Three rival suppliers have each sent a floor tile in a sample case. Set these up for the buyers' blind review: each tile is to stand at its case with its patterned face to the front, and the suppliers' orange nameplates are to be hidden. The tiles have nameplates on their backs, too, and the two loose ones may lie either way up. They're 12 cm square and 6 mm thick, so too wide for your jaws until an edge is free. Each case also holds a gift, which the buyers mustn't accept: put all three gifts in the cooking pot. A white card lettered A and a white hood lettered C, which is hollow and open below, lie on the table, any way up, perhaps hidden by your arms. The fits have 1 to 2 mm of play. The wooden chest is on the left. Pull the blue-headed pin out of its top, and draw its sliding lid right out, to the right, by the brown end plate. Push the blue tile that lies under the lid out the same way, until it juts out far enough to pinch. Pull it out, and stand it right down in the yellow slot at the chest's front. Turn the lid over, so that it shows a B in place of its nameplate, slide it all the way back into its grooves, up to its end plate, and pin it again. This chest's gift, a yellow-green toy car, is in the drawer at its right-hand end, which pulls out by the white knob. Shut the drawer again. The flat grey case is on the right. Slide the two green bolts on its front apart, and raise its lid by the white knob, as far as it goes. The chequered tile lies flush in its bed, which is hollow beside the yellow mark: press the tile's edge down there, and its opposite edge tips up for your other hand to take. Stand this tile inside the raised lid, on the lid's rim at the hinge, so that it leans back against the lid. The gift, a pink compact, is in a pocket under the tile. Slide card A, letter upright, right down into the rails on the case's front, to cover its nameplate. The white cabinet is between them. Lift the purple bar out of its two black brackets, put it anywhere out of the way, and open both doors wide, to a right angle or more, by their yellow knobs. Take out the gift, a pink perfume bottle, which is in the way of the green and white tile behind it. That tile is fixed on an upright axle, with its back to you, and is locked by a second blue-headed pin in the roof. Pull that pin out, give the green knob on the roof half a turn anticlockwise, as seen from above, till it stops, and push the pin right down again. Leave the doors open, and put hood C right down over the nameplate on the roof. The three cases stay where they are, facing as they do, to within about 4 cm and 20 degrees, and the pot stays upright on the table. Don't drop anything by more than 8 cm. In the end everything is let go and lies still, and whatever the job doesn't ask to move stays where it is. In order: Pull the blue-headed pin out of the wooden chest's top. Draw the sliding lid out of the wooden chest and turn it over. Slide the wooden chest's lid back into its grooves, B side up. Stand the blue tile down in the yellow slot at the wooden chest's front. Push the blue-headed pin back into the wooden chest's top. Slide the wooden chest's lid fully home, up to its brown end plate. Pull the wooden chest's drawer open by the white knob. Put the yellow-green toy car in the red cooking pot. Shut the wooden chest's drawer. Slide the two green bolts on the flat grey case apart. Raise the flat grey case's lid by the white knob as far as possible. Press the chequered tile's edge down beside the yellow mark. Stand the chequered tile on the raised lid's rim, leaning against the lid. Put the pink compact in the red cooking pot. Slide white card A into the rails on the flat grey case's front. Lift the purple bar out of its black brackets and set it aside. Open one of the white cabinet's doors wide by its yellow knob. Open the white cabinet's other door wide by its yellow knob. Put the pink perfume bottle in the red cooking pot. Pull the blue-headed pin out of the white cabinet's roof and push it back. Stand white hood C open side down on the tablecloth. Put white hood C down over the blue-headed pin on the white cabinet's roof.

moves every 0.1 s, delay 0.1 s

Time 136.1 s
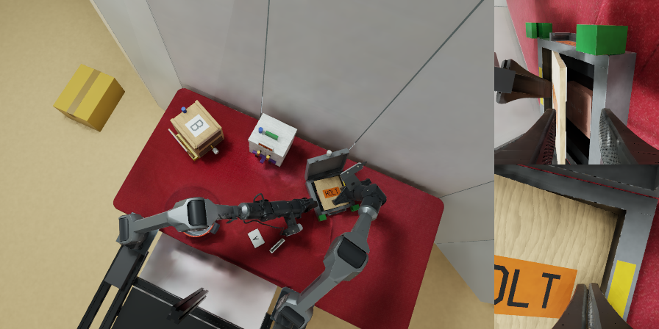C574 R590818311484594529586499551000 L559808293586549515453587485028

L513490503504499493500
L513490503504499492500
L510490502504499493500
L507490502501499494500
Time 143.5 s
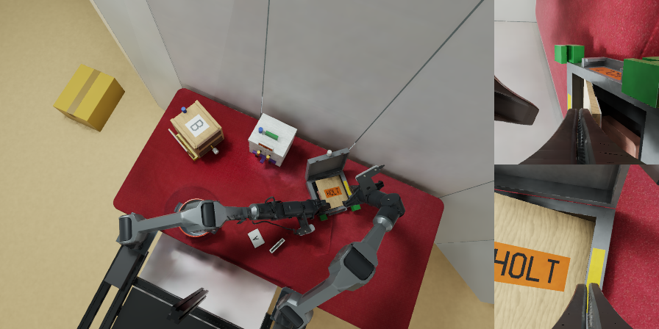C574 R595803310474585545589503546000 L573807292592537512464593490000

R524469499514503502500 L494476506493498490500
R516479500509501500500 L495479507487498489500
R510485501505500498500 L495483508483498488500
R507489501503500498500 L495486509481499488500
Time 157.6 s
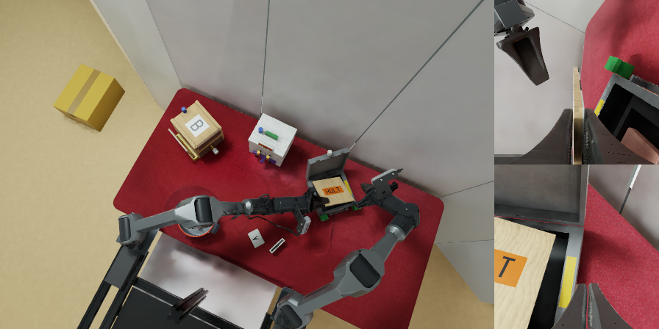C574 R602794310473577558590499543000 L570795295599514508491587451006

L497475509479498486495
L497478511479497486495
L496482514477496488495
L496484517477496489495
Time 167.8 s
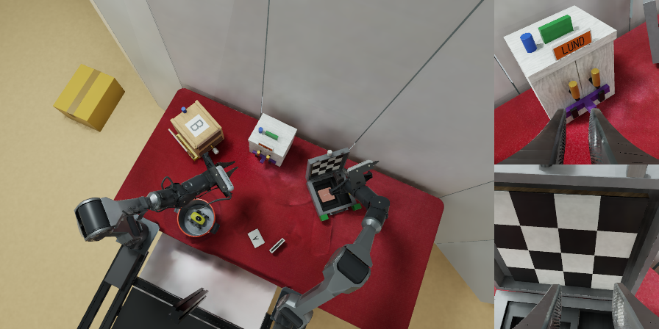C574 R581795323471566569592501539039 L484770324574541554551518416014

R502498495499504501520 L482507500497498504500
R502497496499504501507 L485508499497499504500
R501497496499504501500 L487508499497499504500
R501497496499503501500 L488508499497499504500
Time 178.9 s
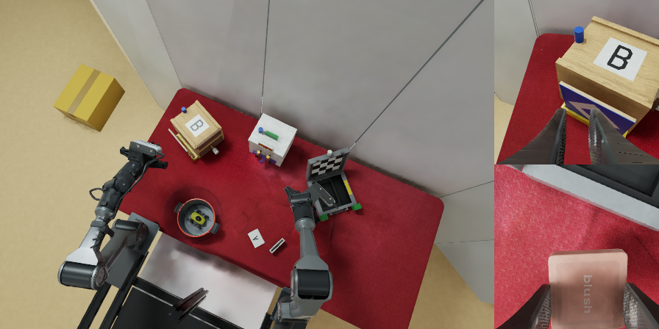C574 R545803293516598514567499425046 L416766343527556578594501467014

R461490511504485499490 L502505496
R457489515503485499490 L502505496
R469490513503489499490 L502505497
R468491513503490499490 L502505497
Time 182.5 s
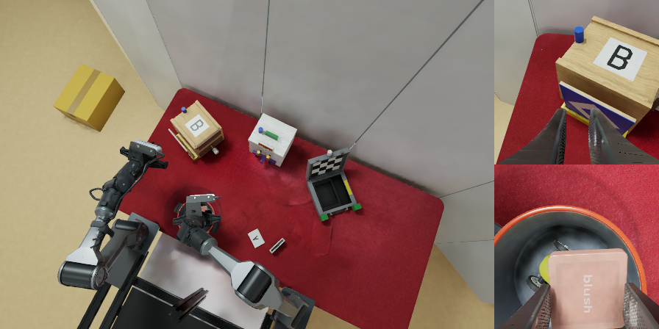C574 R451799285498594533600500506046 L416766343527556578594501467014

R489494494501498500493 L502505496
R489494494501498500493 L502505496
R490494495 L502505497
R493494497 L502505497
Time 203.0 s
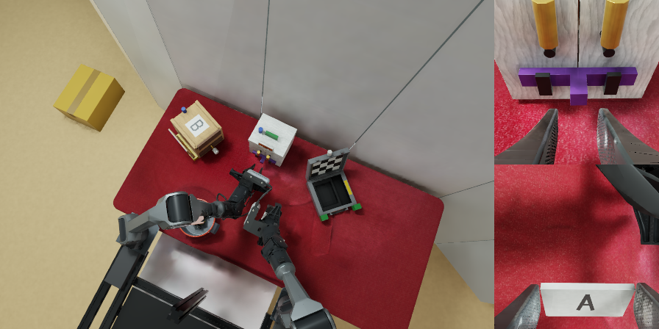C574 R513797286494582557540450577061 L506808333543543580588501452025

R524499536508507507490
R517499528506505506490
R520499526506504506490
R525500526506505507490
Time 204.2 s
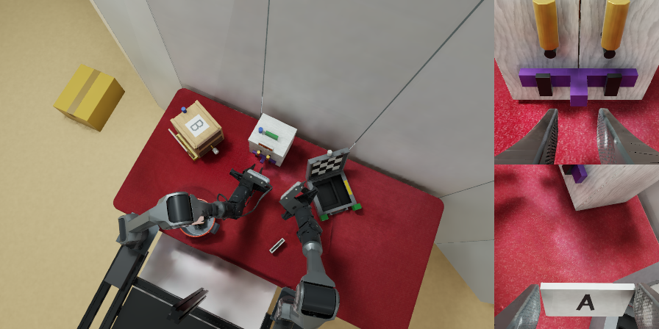C574 R540798307491568572568451554061 L506808333543542580588500453025

R538505508505504512490
R527504506504503509490
R526504502504502510490
R529505498504503511490
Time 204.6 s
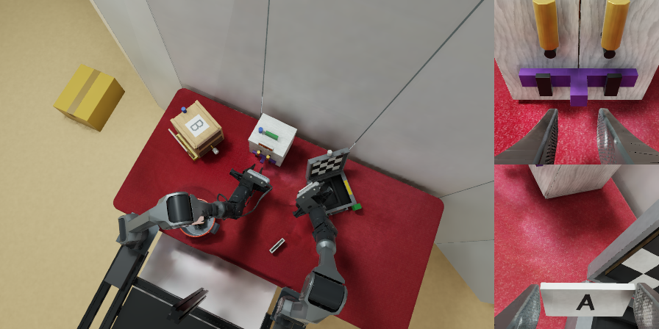C574 R552800309489564576576456548061 L506808333543542580588500453025

R536507496504503514490
R537507491504503515490
R535507486505503516490
R530506485505503515490
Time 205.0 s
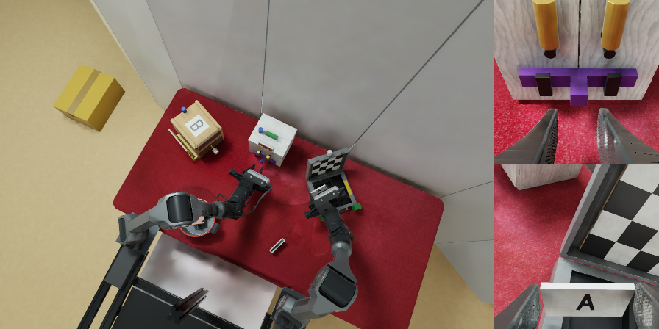C574 R564802307485558580585466541061 L506808333543542580588500453025

R528505481505503516490
R528504479505502516490
R524504479504502515490
R518503479504501514490
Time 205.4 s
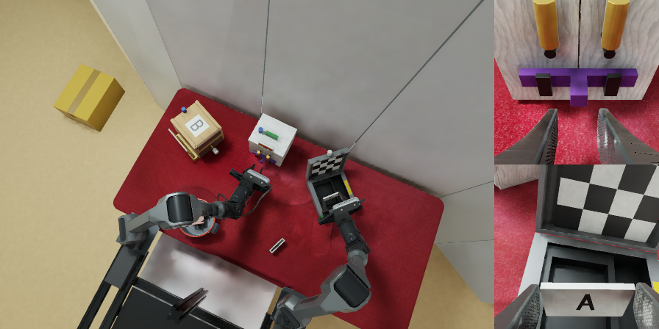C574 R575803300481551584592480534061 L506808333543542580588500453026

R513503481503500512490
R510502484503500511490
R508502487502500509490
R505501489502500507490
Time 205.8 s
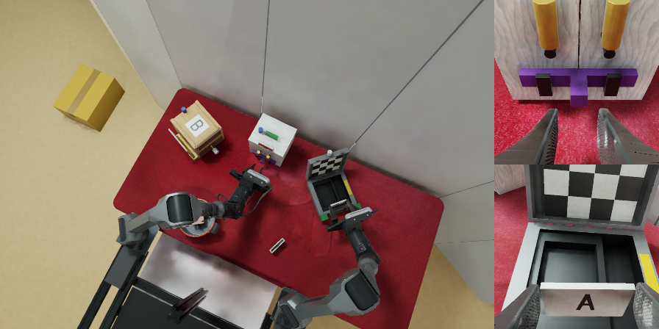C574 R581804294477546586595490530061 L506808333543542580588500453025

R503501492502499506490
R502501493502499505490
R502502493502499505490
R502502493501499505490
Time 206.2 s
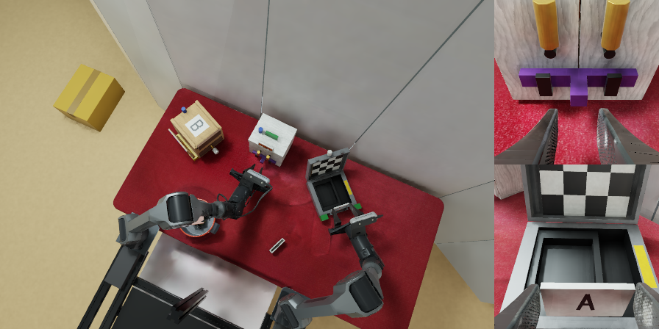C574 R583803291476543587596495529061 L506808333543542580588500453025

R502501493501499505490
R501501494501499504490
R499501496501499503490
R498502498
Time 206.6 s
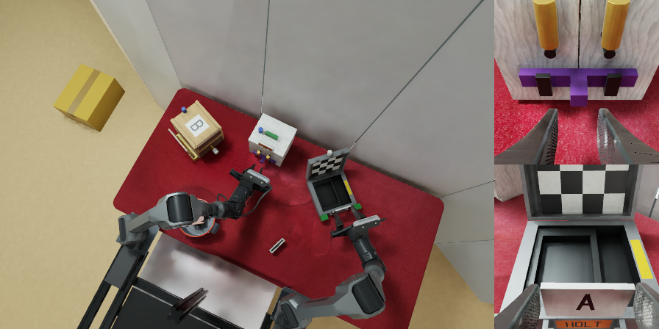C574 R585803289475541588596498528061 L506808333543542580588500453026

R498502500
R498502500
R497502500
R497501500
R497501500
R497501500
R497502500
R497502500
R498501500
R498501500
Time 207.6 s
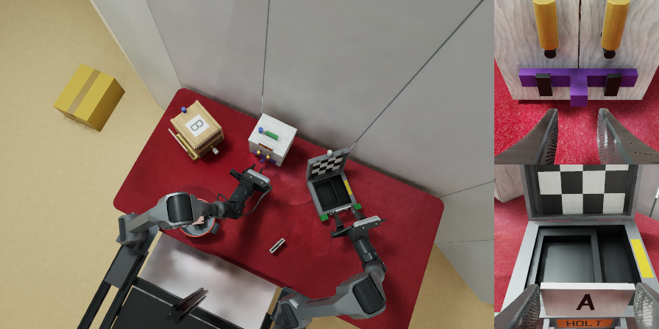C574 R585804289475541588596499528061 L506808333543542580588500453026

hold
hold
hold
hold
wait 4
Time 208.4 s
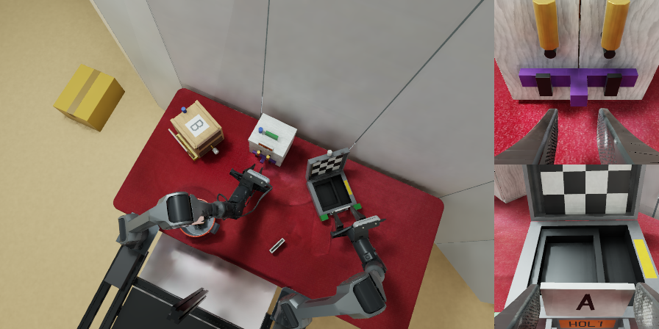C574 R584804289474540588596499529061 L506808333543542580588500453026

R501502499500500499490 L504504506
R502503499501501498490 L508507513
R502504498501501496490 L512511519
R502505498501502495490 L514516523
R502504499500502497490 L512516517
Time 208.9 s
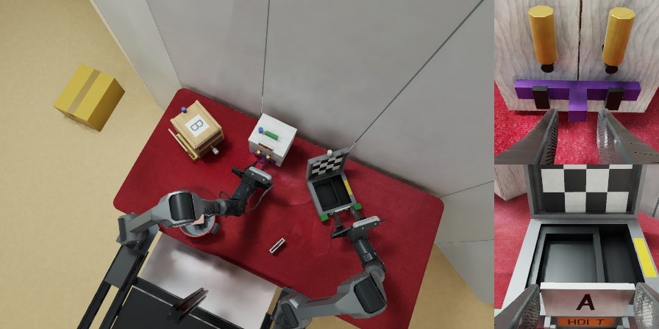C574 R584804289474540588595497530061 L509809337542541581589499454026

R502503499 L509514511499502502500
R502503499 L506510505499502502500
R501503499 L504508501
R501505499 L503507499
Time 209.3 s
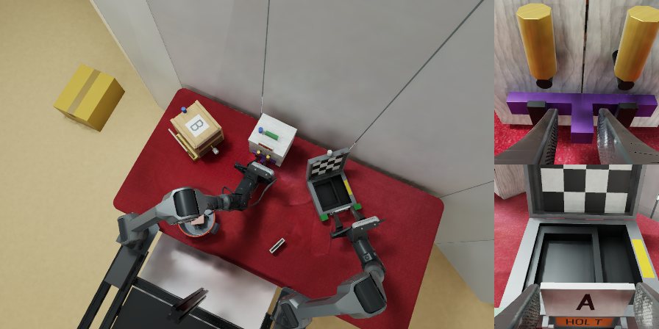C574 R584804289475540588595495530061 L510811341542541581589500454026

R501507499 L503507499
R501510499 L503507499499502501480
R502512499 L503507499499502501480
R502515499 L503507499499502501492
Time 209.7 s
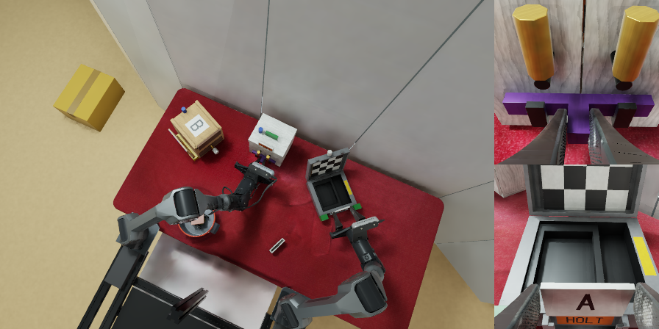C574 R584806289474540588595496530061 L511811341542541581589500454013

R502517499 L503507498498502501493
R503516499 L503504498498502501493
R502516499 L502500499498502501493
R501511499 L501496499
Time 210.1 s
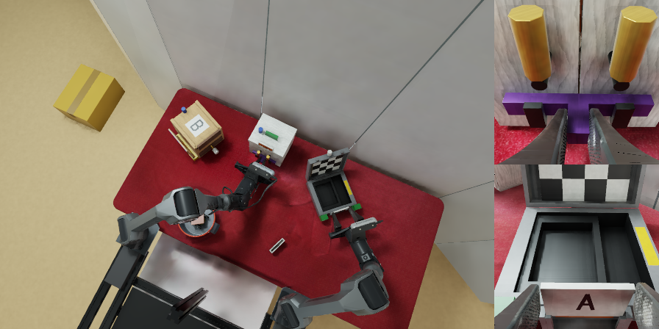C574 R584810289475539588596496529061 L511811341542541581589500454013

R501507499 L501493499
R501505499 L501491499
R501504499 L499490500
R501504499 L499492500
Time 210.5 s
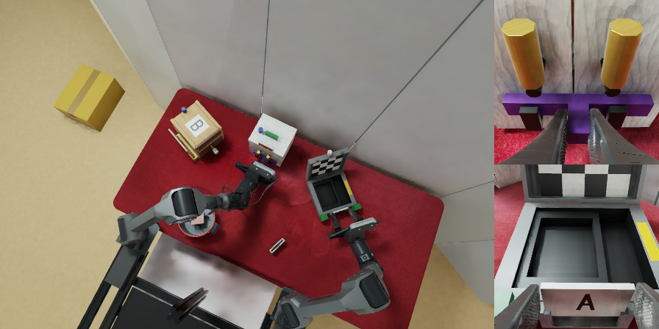C574 R584811289475539588596496529061 L512809340543542580588501452013

R501504499 L499491500
R501504499 L499491500
R501504499 L499493500
R501503499 L499495500
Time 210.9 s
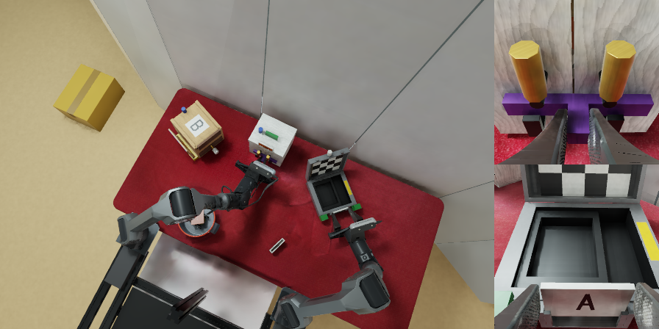C574 R584811289475539588596496529061 L512807340543542580588501452013

R501503499 L499497500
R501503499 L499498500
R501503499 L499498500
R501503499
R501503499
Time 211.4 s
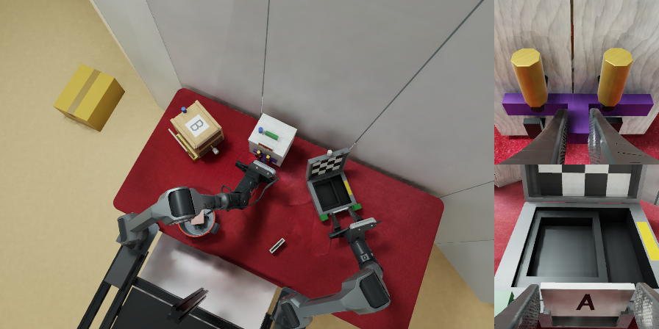C574 R584811289475540588596496529061 L512806340543542580588501452013

R501503499
R501503499
R500502499
hold
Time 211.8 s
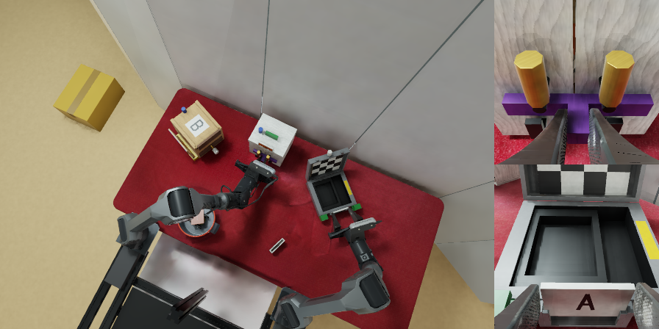C574 R585812289476540588596495528061 L511806340543543579588500452013

R500502499
hold
hold
L499499500
L498497500
L498496501
L499497501
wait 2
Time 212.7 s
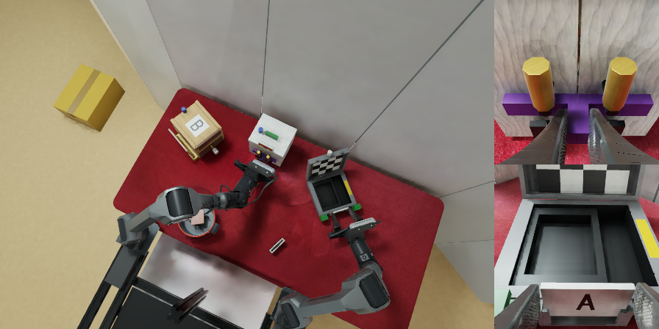C574 R585812289476540588596495528061 L511805341543543579588500452013

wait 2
R500502500 L498500496
R500504500 L496500491
R500506500 L493500487
R500507500 L492499483
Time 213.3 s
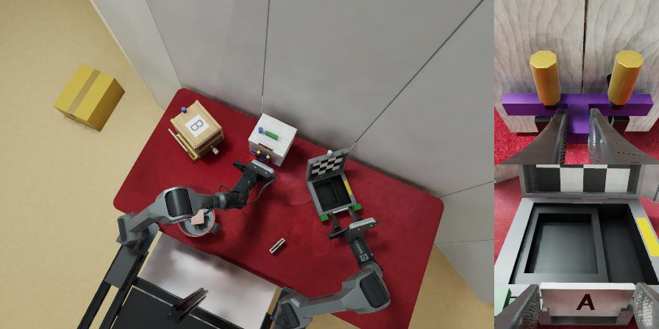C574 R585813288476541588596495528061 L509805340543544579588501452013

R501505500 L494497483
R501502500 L494497485
R501502500 L494497486
R501502501 L494497486
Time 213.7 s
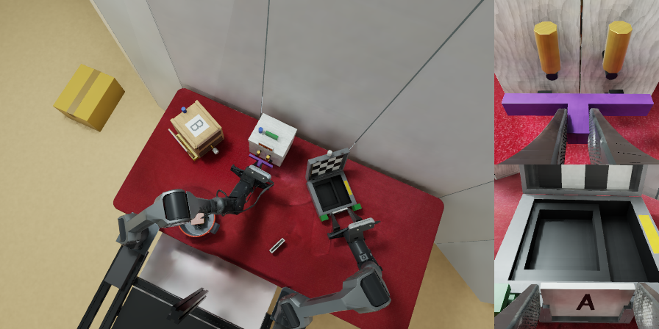C574 R584814288476541588596494529061 L507806335543544579588501452013

R501502500500501501514 L490498483500501499490
R501502500500501501514 L486499480499504500490
R502500496500500501509 L482503481497508503490
R503493493 L481505482495513504490
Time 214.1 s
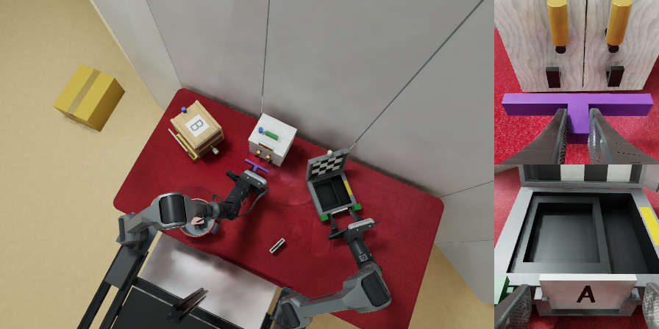C574 R585815288477542588596495528073 L502806330543546577587502450013

R500484488502500501500 L481509484493517506490
R496476485 L480512486491519507490
R485466491503501500500 L480512489491518507490
R476460499504503500500 L481511489492517507490
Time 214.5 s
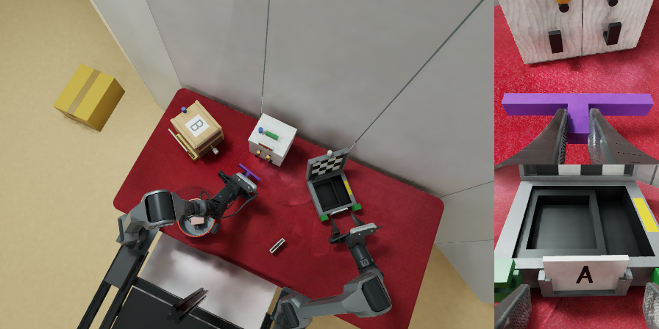C574 R585813283479544587596495526074 L494809324552556564576503436013

R475464504504503501500 L487509491494514505490
R473467506503504501500 L489508491494512505490
R470467507503504501500 L489508492495511504490
R465466506503505501500 L487508492494511505490
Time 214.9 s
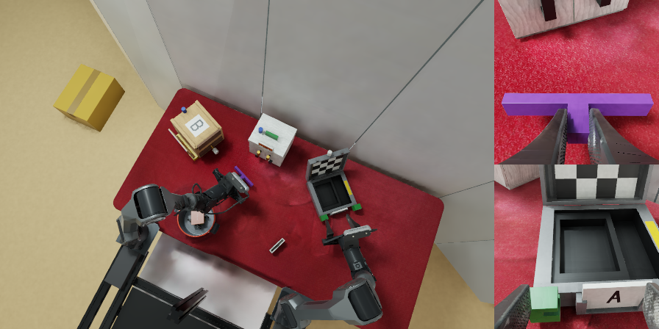C574 R577804282482543588597495522074 L489812322557564551566502425013

R475474506503504501500 L491506494496508503490
R475477502503504501500 L494507495497506503490
R470477499503505501500 L494509496498505502490
R463474497503505501500 L493510496497505502490
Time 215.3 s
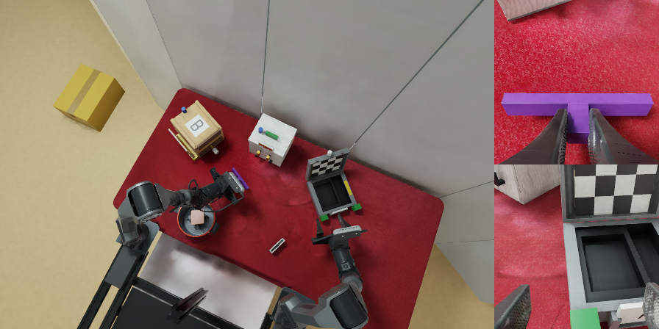C574 R567798281487544589598495517074 L485814320558569543559501419013

R473479499504504501500 L495508497498504502490
R478479502505505500460 L498511497498502501490
R477477504506507499460 L499515497
R486472518509509495472 L499516498
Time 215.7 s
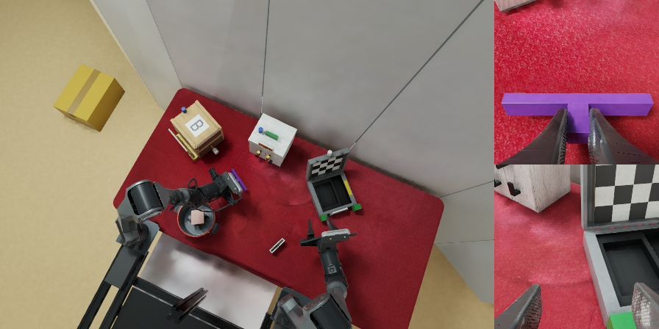C574 R558794279492544590599496511049 L484816320559570540556500417013

R498469530511510493491 L500514499
R506468539511510492500 L501508500
R507466543511510493500 L501505500
R506470534510508494500 L501504500
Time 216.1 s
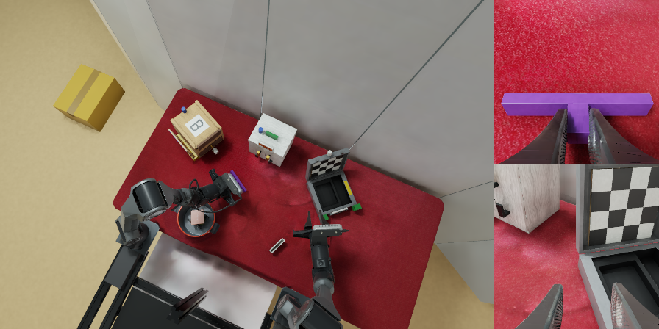C574 R555789287503539592599489501031 L483819319558571539556500417013

R499472534509507497500 L501504500500501500523
R492474537508507499500 L501504500500501500523
R482477539506507501500 L498500498500501500516
R476479537505508503500 L495496496
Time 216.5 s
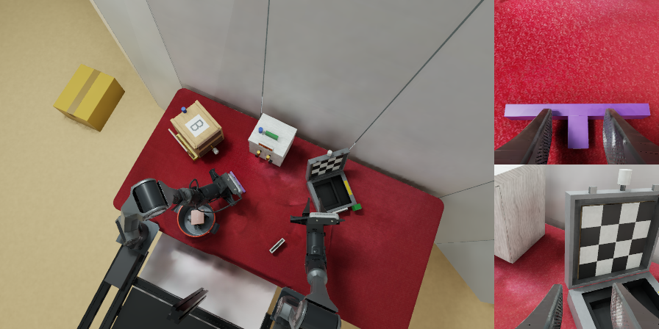C574 R554783297512534593599484493031 L483819319558571539556500417034

R482484526504506503500 L496496496
R478488520502504504500 L500490500502499498500
R470490520501503506500 L503485502503498497500
R468490519501502506500 L503484503503498497500
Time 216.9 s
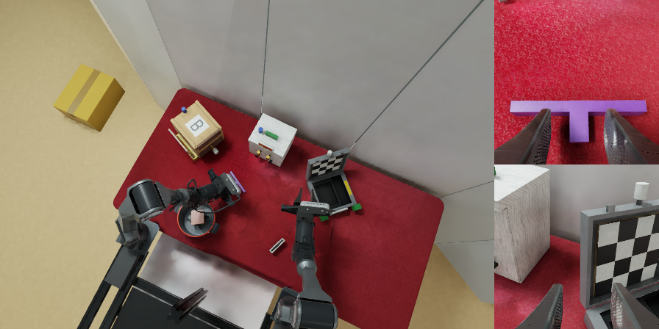C574 R546782305517536592598488487031 L482816319559570540556500417035

R466491516501502507500 L511479509504497494500
R463493513500501507500 L518476514505497492500
R464494511500500507500 L522476516506497492500
R472493509501500506500 L526471520508496491500
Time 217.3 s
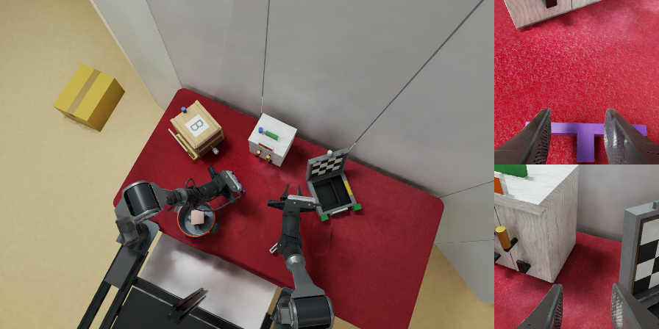C574 R535783308515541590599494486031 L485810322561565545559501419035

R478492508501500504500 L527468522509495490500
R481491507502500503500 L527468522508494489500
R487490507503500502500 L520478515506496492500
R493489506504500502500 L517481513505497493500
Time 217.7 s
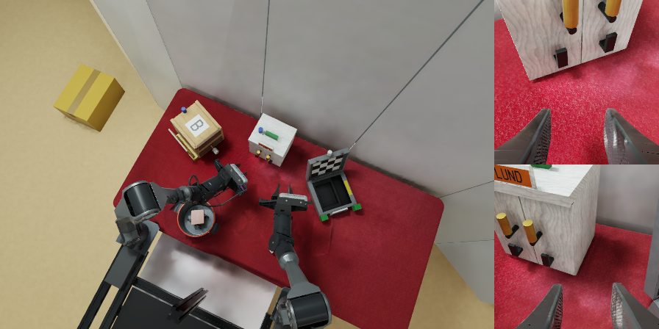C574 R528784308513545588599498487031 L492801330564556553564501423035

R496489507504500501500 L515483511505497494500
R497488507504501501500 L515484511505497494500
R497488507505501501500 L513486510504497495500
R497488507505500500500 L512489508504498496500
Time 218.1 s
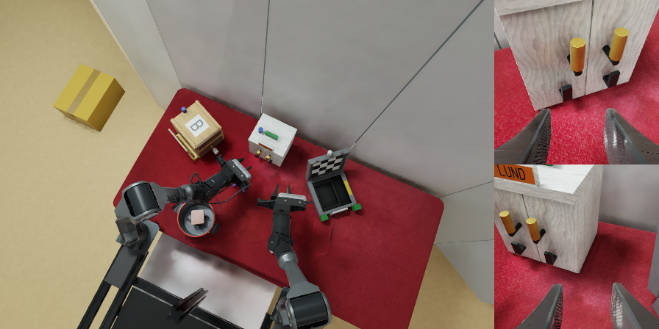C574 R527785308513546588599499487031 L496796334565549558567500425035

R497488507505500500500 L510493506503499497500
R498487507505500501500 L509494504503499498494
R498487507505500500500 L508495504502499498494
R498487507505500500500 L508495505502498497500
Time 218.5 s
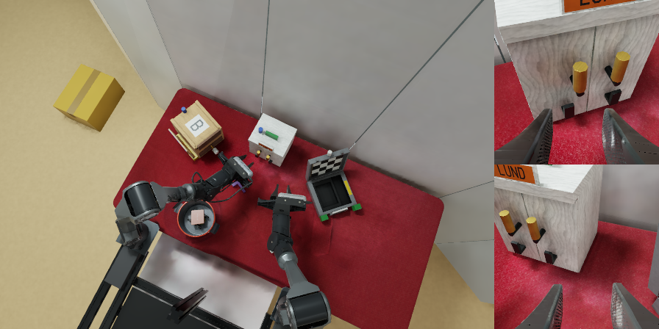C574 R527785308513546588599499487031 L498793336565546560568500427031

R497487507505500500500 L509494505502498497500
R498487507505500500500 L508495504502499498500
R498487507505500500500 L507497502
R498487507505500501500 L506500501
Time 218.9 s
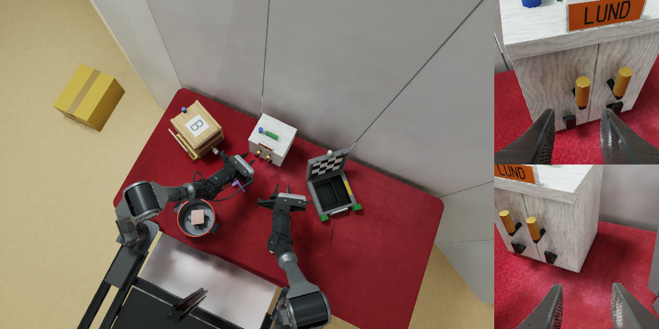C574 R527785308513546588599499487031 L499791337565544562569500428030

R498487507505500500500 L505501500
R498487507505500500500 L504501500
R497487507505500500500 L504501500
R498487507505500501500 L504502500
R498487507505500500500 L504502500
R498487507505501500500 L504501500
R497487507505500500500 L504502500
R498487507505500500500 L504502500
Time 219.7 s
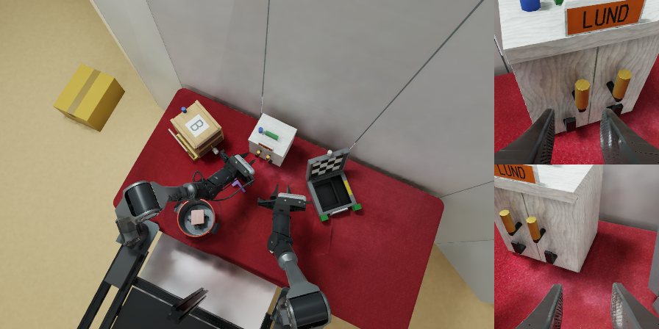C574 R527785308513546588599499487031 L499790337565544562569500428030

R498487507505500501500 L504502500
R498487507505500501500 L504501500
R498487507505500501500 L504502500
R497487507505500500500 L504501500
R497487507505500500500 L504500500
R498487507505500500500 L504500500
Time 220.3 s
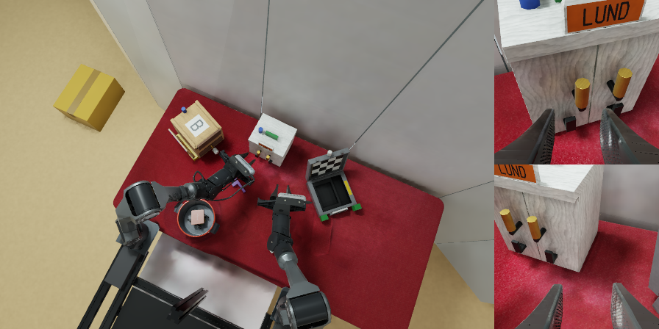C574 R527785308512546588599499487031 L499791337565544562569500428030

R498487507505501501500 L504500499
R498487507505501501500 L509503504
R498486507505501501500 L515506508502500499500
R498486507505500500500 L520509513
R498486507505500500500 L522511517
R498486507505500500500 L518509515
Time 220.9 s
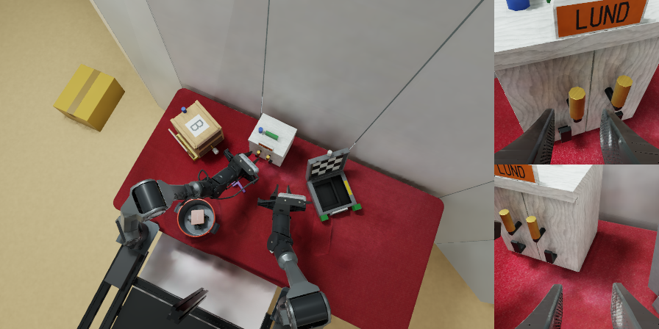C574 R527785308513546588599499487031 L504793340565543562569500428030

R498486507505500500500 L513507511
R498486507505500500500 L507505506
R498486507505500500500 L504504502
R498488506505500500500 L502503501500501501477
